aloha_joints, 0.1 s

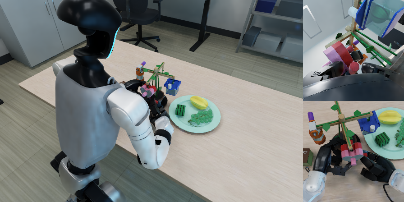R joints -22 -22 20 3 72 29 -14, 267 0 97, 43 76 49, 70 6 -71, 30, tips -34 65 133, -35 102 126, -59 42 53. L joints -16 27 -23 -18 -23 20 22, 263 32 122, 17 -99 4, 99 16 -4, 38, tips 26 61 119, 27 107 122, 54 44 49. Camera -220 -413 694, 55 48 -68, 66 -75 0
[-0.281, 0.469, -0.405, -0.306, -0.402, 0.356, 0.387, 0.40, 0.026, 0.061, 0.119, 0.027, 0.107, 0.122, 0.054, 0.044, 0.049, -0.388, -0.382, 0.343, 0.057, 1.256, 0.501, -0.251, 0.31, -0.034, 0.065, 0.133, -0.035, 0.102, 0.126, -0.059, 0.042, 0.053]

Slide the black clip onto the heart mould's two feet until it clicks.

[-0.279, 0.469, -0.404, -0.306, -0.401, 0.359, 0.391, 0.00, 0.026, 0.060, 0.119, 0.027, 0.107, 0.122, 0.054, 0.044, 0.049, -0.386, -0.400, 0.333, 0.056, 1.268, 0.508, -0.240, 0.38, -0.034, 0.066, 0.133, -0.035, 0.101, 0.126, -0.059, 0.042, 0.053]
